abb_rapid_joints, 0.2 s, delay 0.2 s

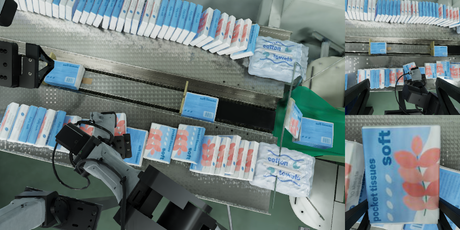R joints 69 138 93 -34 15 50, 209 183 87, 31 8 -95, 30 -95 2, 83. L joints 14 77 98 -84 10 9, 275 287 462, 48 -5 -87, 3 -100 8, 98. Camera 119 -24 901, 26 6 -96, 23 -97 0
T_ROB_R: MoveAbsJ [69.2,138.0,92.9,-33.7,15.3,50.1], vmax, fine, tool0;
T_ROB_R: g_MoveTo 83.1;
T_ROB_L: MoveAbsJ [13.7,76.5,98.0,-83.8,9.8,8.6], vmax, fine, tool0;
T_ROB_L: g_MoveTo 98.2;

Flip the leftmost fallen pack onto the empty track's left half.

T_ROB_R: MoveAbsJ [69.2,136.2,92.5,-34.6,15.1,50.2], vmax, fine, tool0;
T_ROB_R: g_MoveTo 70.3;
T_ROB_L: MoveAbsJ [19.0,81.5,89.3,-80.0,31.5,-1.5], vmax, fine, tool0;
